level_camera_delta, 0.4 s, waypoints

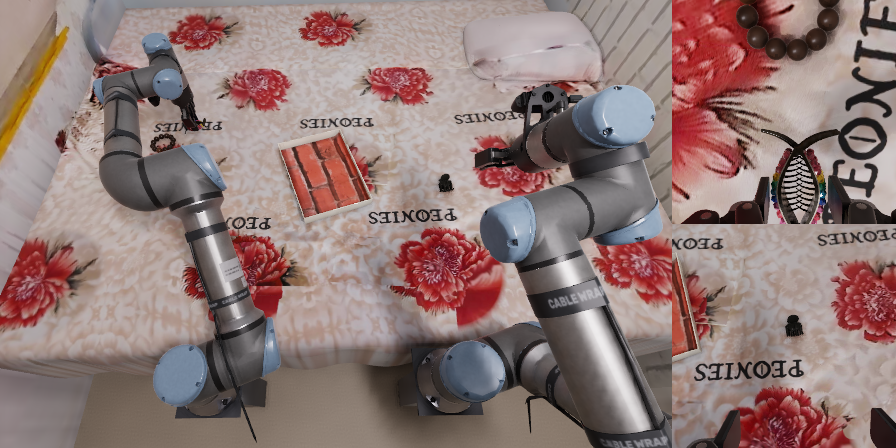R 345 582 463, 2 89 46, 100 -2 -1, 88. L -514 924 928, 0 100 0, -19 0 98, 44. Camera 999, -1 87 49, 100 1 0

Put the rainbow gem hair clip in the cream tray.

L525463494500510500460
